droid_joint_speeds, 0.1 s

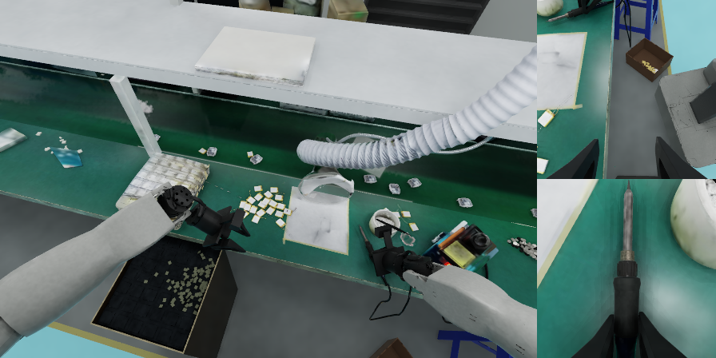R joints -9 -55 52 94 -65 -25 -19, 479 -292 17, 51 15 -85, 27 -96 -1, 19. L joints 24 52 -50 -100 13 6 65, 441 121 197, -18 -72 -67, -97 25 -1, 43. Torso joints -205. Base. Camera 160 57 860, 59 0 -80, 1 -100 1

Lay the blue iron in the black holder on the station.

[0.00, 0.00, 0.00, 0.02, 0.00, 0.00, -0.02, 0.94, 0.00, 0.00, 0.00, 0.00, 0.00, 0.00, 0.00, 0.50, 0.000, 0.000, 0.000, 0.00]
